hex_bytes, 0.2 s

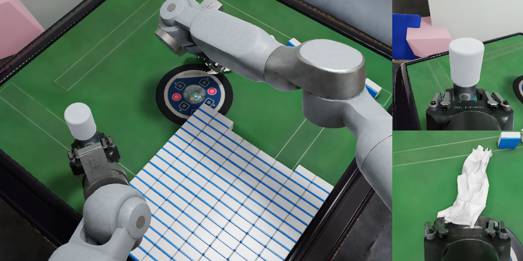R 42 965 777, 25 90 35, 71 8 -70, 70. L -226 841 480, -35 53 77, 91 0 41, 44. Camera 987, 0 86 51, 100 0 0

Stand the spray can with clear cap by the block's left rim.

8437EB7708008008008818018047FC80880A800BA6
